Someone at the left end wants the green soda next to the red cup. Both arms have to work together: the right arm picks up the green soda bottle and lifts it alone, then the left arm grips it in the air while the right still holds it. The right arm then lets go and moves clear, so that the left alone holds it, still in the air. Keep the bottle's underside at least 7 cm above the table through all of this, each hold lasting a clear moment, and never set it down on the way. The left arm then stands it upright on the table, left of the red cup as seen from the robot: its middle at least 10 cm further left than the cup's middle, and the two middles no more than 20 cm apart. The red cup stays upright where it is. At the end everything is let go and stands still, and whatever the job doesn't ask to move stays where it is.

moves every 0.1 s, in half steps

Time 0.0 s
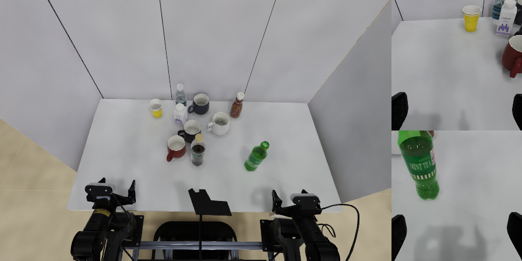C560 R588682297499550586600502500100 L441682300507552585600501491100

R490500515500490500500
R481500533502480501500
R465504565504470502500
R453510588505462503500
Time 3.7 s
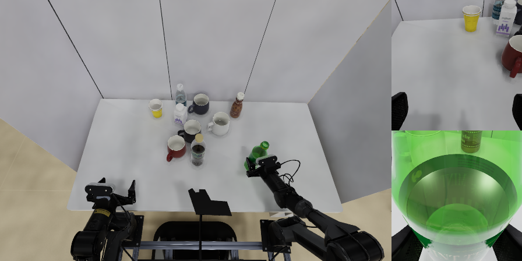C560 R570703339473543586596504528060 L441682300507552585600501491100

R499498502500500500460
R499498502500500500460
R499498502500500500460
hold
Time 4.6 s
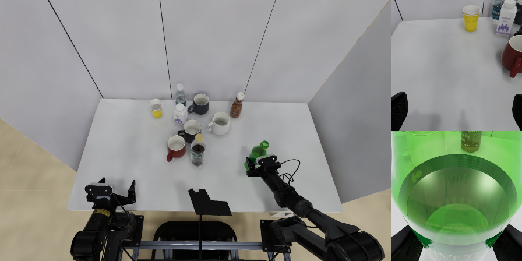C560 R570703339473545585596503528060 L441682300508552585599501490100

R500444500 L526478524500520500500
R499416502 L535466533501528498500
R495376506509500505490 L550452539504534497500
R493352505510498503490 L560446541504540497500
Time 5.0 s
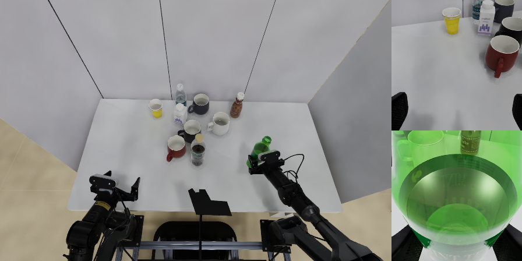C560 R570693339473547584596503529060 L446678304521554582597501474100

R472352493509484505490 L567444541504540497500
R452362480507472504490 L574444535502542496500
R430398469507460504490 L579444529502542496500
R420426464506454505490 L584444525503544495500
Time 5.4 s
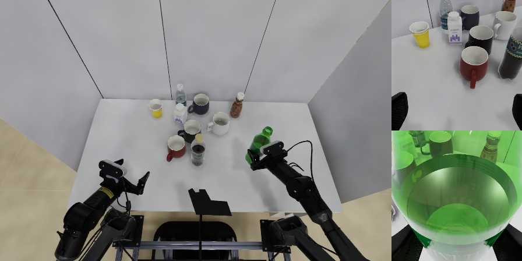C560 R562675336461547579590503543060 L456671309540554574588500453100

R416452462506452505490 L590444517503544495500
R416464462506452505490 L593444511503542495500
R415472464508452506490 L594444505503540495500
R415476464506452505490 L597444500502542496500
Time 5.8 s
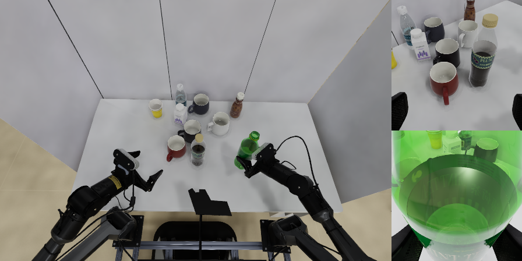C560 R548672329440546565574504567060 L469663310557554562574499433100

R413480463504452506490 L602446489500542496500
R412480462504452506490 L603446483500542496500
R409480458504452506490 L604446472500542496500
R407480458504452506490 L602446466500540496500
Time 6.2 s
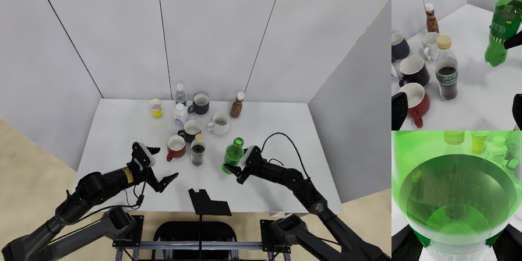C560 R534672323424546546553503585060 L483655307571554546555498417100

R406480455502454505490 L591450463502536496500
R406480455501454507490 L578458465500530496500
R416482458499460506490 L558468473500522496500
R428482461499464506490 L544474480500516496500
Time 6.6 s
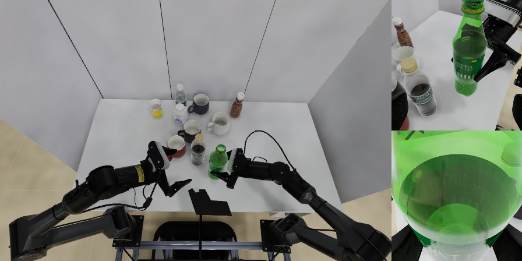C560 R520672316415546527531503595060 L493650302577553534541498409100

R444482469499474506490 L530482486500510496500
R459480475499480506490 L520486492500506496500
R475480483499488506490 L513490496
R486480488499494506490 L512490499
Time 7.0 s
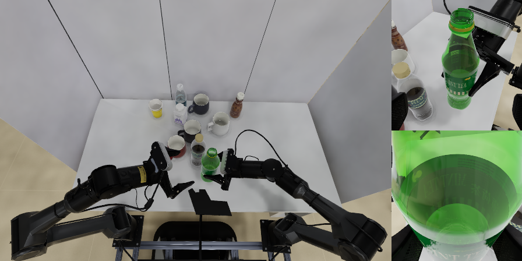C560 R515672314413546519522502597060 L495649301578553532539498408100

R491480491498498508490 L512490499
R495480493496498507490 L512490499
R496480491496498507490 L509492500
R496482491497498505490 L505494498
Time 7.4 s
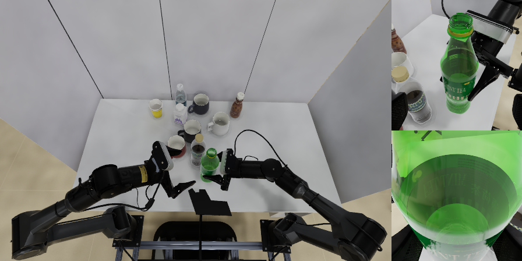C560 R514672314413545518522502598060 L496648301579552531538498408100

R496484494
R498488495
R500490496
R499494497
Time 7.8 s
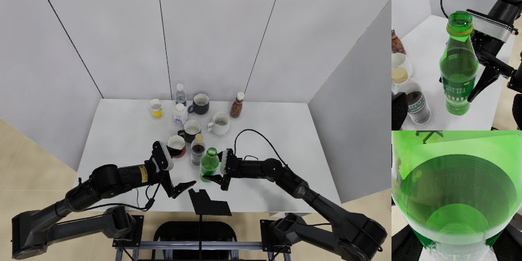C560 R514671313412544518521503598060 L496648301580552531538498407100

R501496498
hold
hold
hold
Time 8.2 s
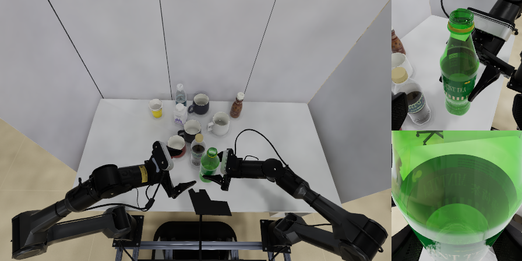C560 R514670313412543518521503598060 L496648301580552531538497407100

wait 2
L518512509
L537522516
L559536525
L571550532
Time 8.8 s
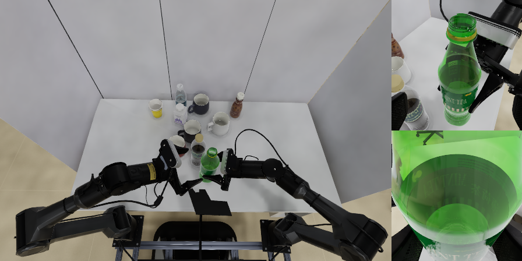C560 R514670313412543518521503598060 L503650304580551531538497407100

L571554532
L566552529
L554542523
L544536520
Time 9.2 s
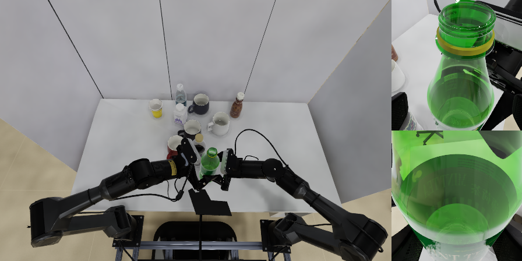C560 R514670313412543518521503598060 L514658309579552531538497407100

L528526512501500503493
L518520509501500503493
L507514504501500503481
L504516502500500504484
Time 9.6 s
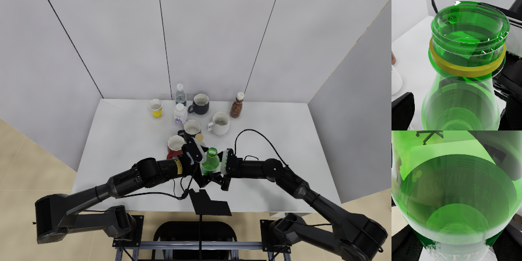C560 R514670313412544518521503598060 L518660310580552531538497408083

L500514500500500504492
L497512501
L496510500
L496508500
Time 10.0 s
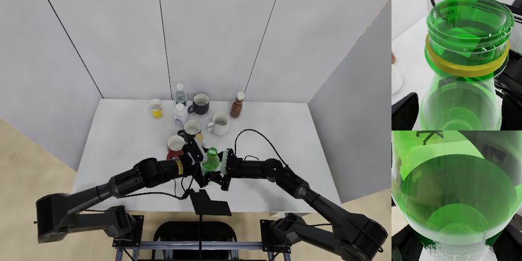C560 R514670313412544518521503598060 L518660310579552531538497408079

L496508500501502503460
L497506501501502503460
L497504501501500503460
L498504499499500502460
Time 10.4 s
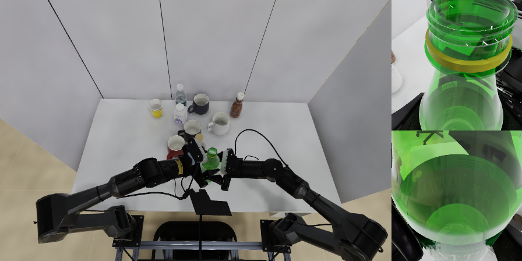C560 R514670313412544518521503598060 L518661310579553531538497407061

L497504501499500502460
L498504499499500502460
L498504499
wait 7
R500500500500500500540
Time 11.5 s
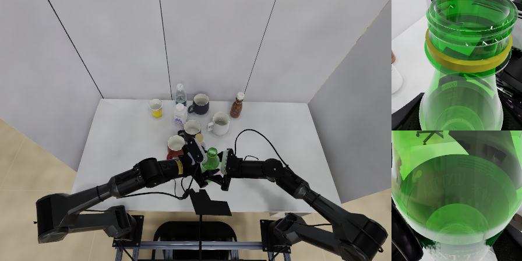C560 R514670313412543518521503598063 L518661310579553531538497407061

R500498500500500500540
R503500499500500500533
R505514498497498496513 L507470504505500489490
R523504494 L510462507507500486490
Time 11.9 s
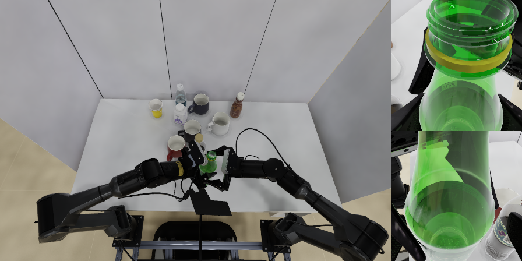C560 R514667313411541518521502598099 L516666309575559529538497408061

R540494487 L510462507507500486490
R569482483497502496500 L509466505506500488490
R589480480498504495500 L504474504505500491490
R602482489496516494500 L501482503503500495490
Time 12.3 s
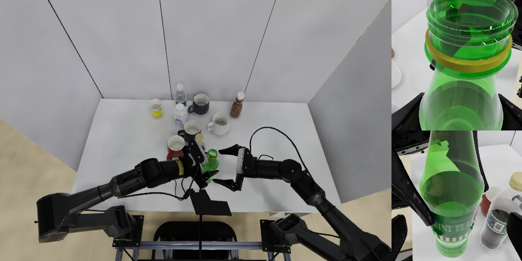C560 R525661312411539522524502597099 L517663310578555530538498407061

R606486495496528494500 L500490500
R595494503494538495500 L498494499
R585500509493542496500 L498496499
R570508513493540496500
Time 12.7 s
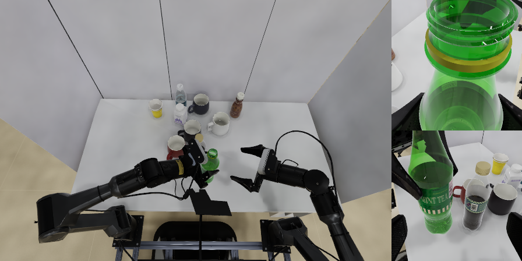C560 R540655312416538540543501590099 L518662310578554530537498407061

R560514515493536496500
R545518509493528496500
R536522509491524495500
R523524507491514495500
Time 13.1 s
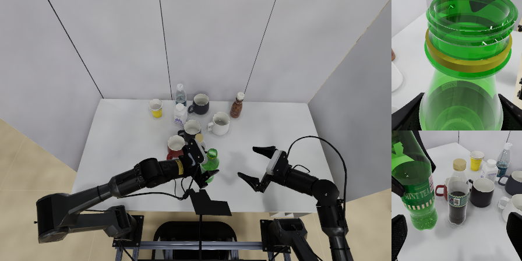C560 R546653313423537552556501583099 L517662310578554531538498407061

R514524507491508495500
R510524507493504496500
R507524504493502496500
R507524504494502495500
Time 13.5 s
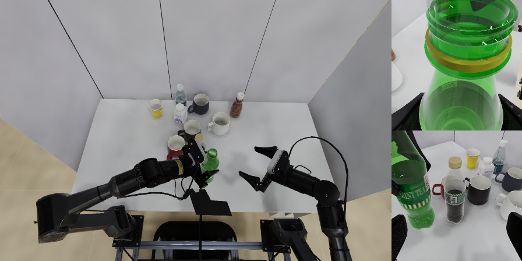C560 R547653313424538553558502581099 L517662310578554531538498407061

R505524503493502496500
R504520502495502497500
R501514503
R501508503
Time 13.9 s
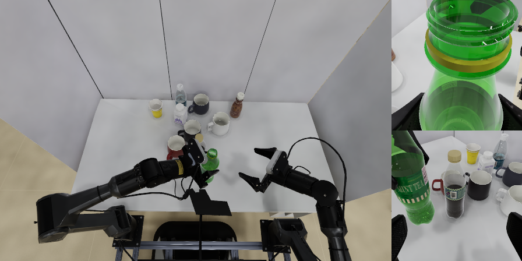C560 R548656313425540553559503581099 L517662310578554531538498407061

R503502504
R502500505
hold
hold
hold
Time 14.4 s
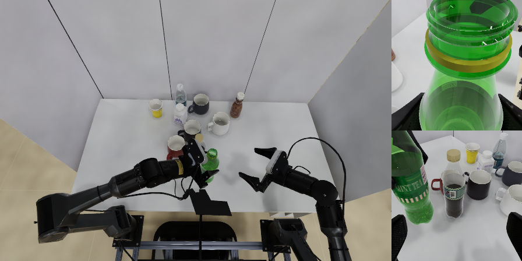C560 R548656314426540553559503581099 L517662310578554531538498407061

hold
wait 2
L484500510500496500490
L470500519500490500490
L445502533500482500490
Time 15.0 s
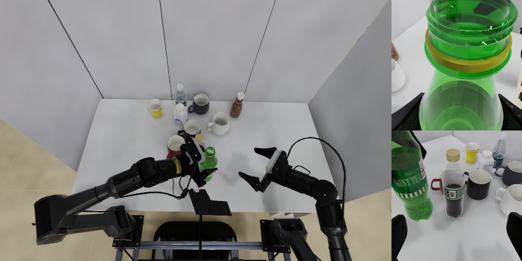C560 R548656314426541553559503581099 L515660311578553533540497408061

L426510543499476502490
L402516556498466504490
L389516565497460505490
L383516568498456504490
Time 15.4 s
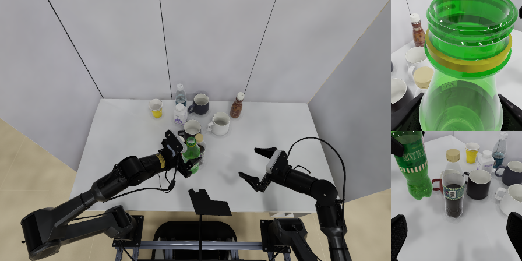C560 R548656314426541553559503581099 L500660320571552547557497418061

L383516568498454504490
L386516566498454504490
L388516562497454505490
L391516561496454504490
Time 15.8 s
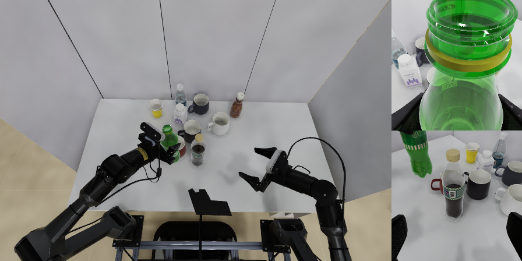C560 R548656314426541553559503581099 L483659331556552565577497436061

L393518560496454503490
L393518560496454503490
L396516559496454503490
L395520561496454503490
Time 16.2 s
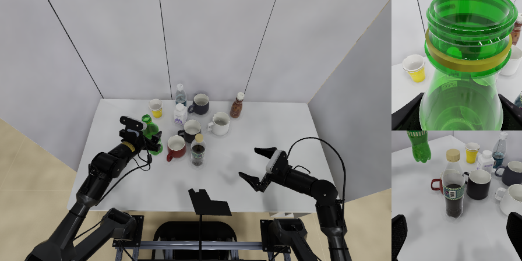C560 R548656314426541553559503581099 L466660340536553577591497459061

L392524562498454504490
L404556561499458502490
L415586558499464502490
L446618540497478501490
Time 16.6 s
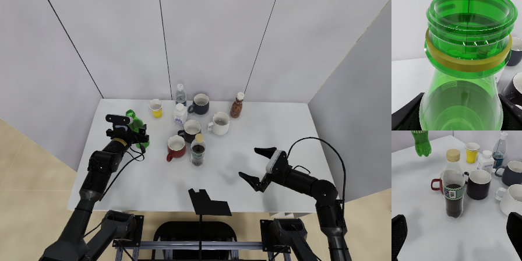C560 R548656314426541553559503581099 L452667349517553583598497481061

L470634523497488501490
L489620512
L496602507
L499570506
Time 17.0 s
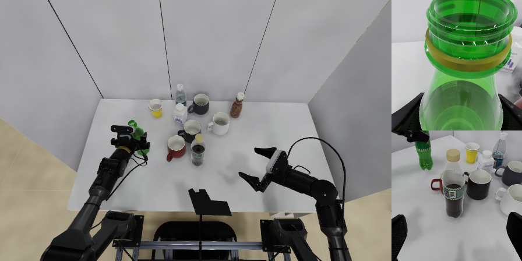C560 R548656314426541553559503581099 L450685350515554583599497485061

L497550505
L497530505
L498520504
L496516503
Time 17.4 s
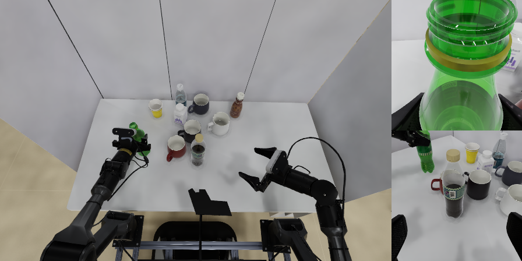C560 R548656314426541553559503581099 L450688350515553584599497485061

L497516501
L497518501
L497518501
L497516501
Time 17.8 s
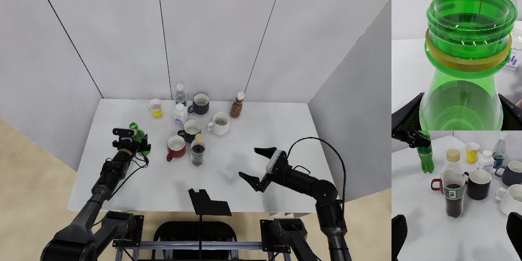C560 R548656314426541553559503581099 L450690350514553583599497485061

L498510499
hold
hold
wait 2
L500506500
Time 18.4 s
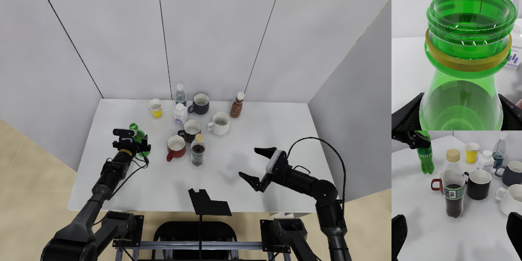C560 R548656314426541553559503581099 L450690350514553583599497485061

L500512500
L500510500
L500512500
L500514500
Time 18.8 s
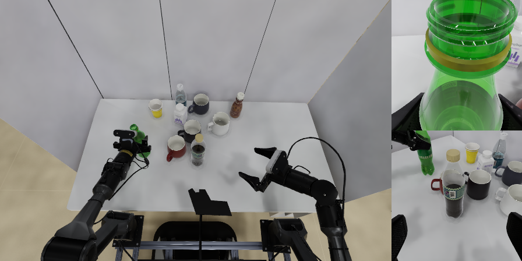C560 R548656314426541553559503581099 L450692350514554583599497485061

L500510500
L500512500
L500514500
L500516500
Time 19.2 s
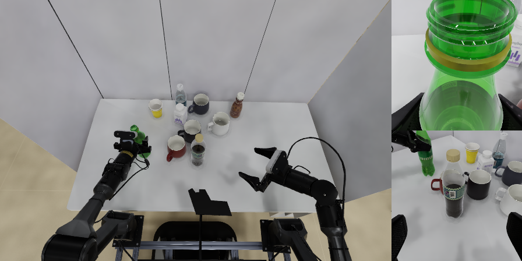C560 R548656314426541553559503581099 L450694351514553584599497485061

L500522500
L500500500500500500490
L500500500500500500490
hold
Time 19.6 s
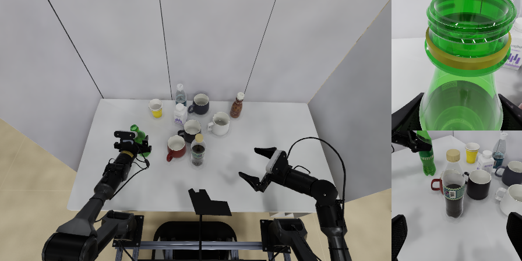C560 R548656314426540553559503581099 L450693351514551585599497485061

hold
L499502497497500501540
L499502497497500501540
L500502496497500501533
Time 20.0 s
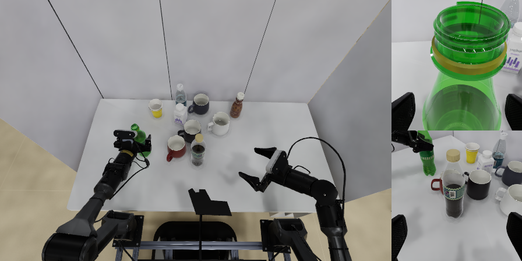C560 R548656314426540553559503581099 L450692352514549586599497485092

L498510490496500500514
L497506479
L497502467493500501500
L493496447491500500500
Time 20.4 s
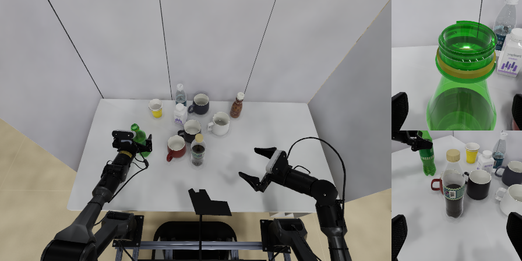C560 R548656314426540553559503581099 L449689350514547587599498485099

L492494431488500501500
L490486414486500502500
L490480405486500502500
L490478410484500501500
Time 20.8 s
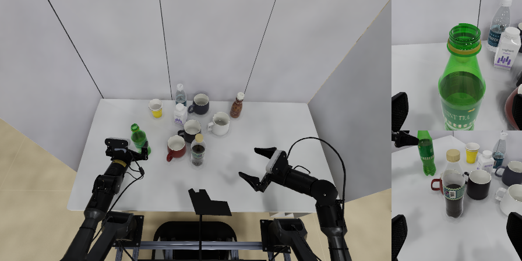C560 R548656314426540553559503581099 L447682338514548587599498485099

L491476419484500501500
L494480436487502500500
L497492449487502500500
L501502467488502501500
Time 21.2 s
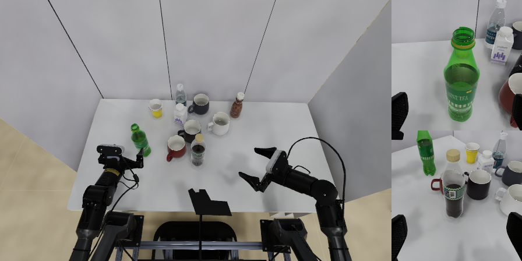C560 R548656314426540553559503581099 L446676328514549586599499485099

L503510481489502499500
L503514490491500500500
L502516492491500500500
L502514492494500499500
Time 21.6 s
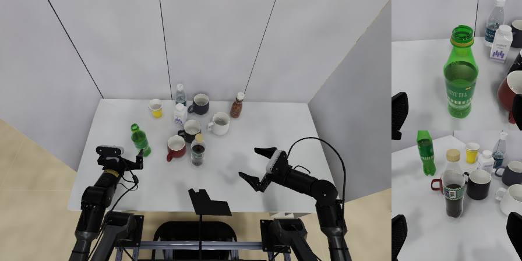C560 R548656314426540553559503581099 L446675327514550585599498485099

L501514494494500499500
L503512495494500499500
L502510496
L502508496
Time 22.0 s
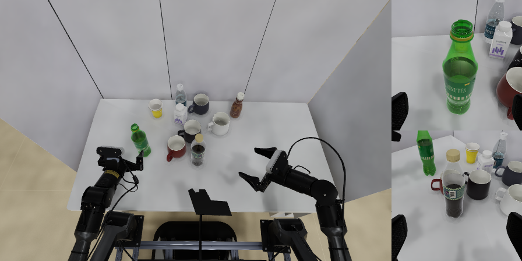C560 R548656314426540553559503581099 L446676327514552584599497485099

L500504500
hold
hold
hold
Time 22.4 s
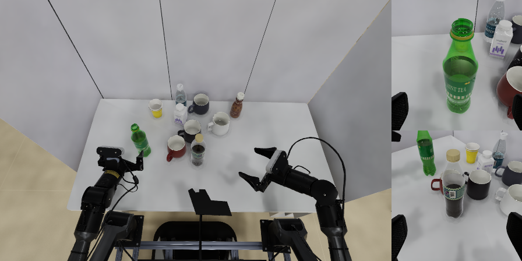C560 R548656314426540553559503581099 L446677326514553584599497485099

hold
hold
hold
hold
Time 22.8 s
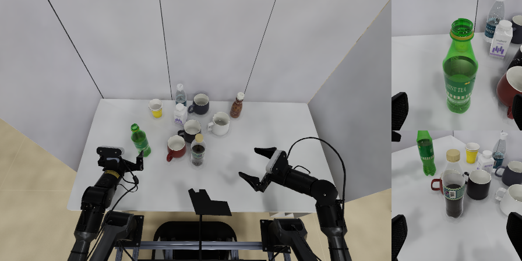C560 R548656314426540553559503581099 L446677326514553584599497485099

hold
hold
hold
hold
